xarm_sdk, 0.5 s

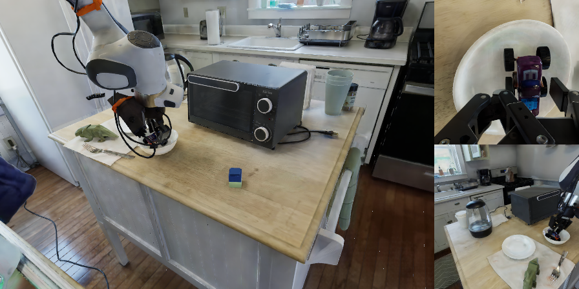R 513 -2 50, 21 34 -92, 27 88 39, 47. Camera 26 -559 442, 71 46 -53, 51 -86 -6
arm.set_servo_cartesian([513.3, -2.1, 49.9, 157.0, 5.7, 160.8])
arm.set_gripper_position(457)

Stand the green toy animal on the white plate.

arm.set_servo_cartesian([509.3, -6.0, 66.6, 157.2, 5.7, 160.9])
